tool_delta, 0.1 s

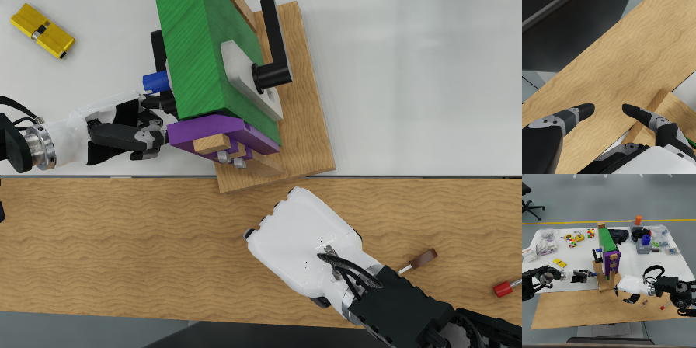R -128 704 -40, -29 94 -17, -74 -11 66, 29, tips -3 111 204, -4 160 210, -13 120 143, -34 125 144, -52 130 146. L -260 758 125, 99 6 -11, 3 76 65, 17, tips 11 117 205, 12 155 209, 20 119 144, 41 125 145, 59 131 146. Camera 859, -21 97 8, 98 21 0

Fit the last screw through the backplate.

R500499501500500500507t500501500i500499500 L499502505500499499483t500499500i500500500m500500500
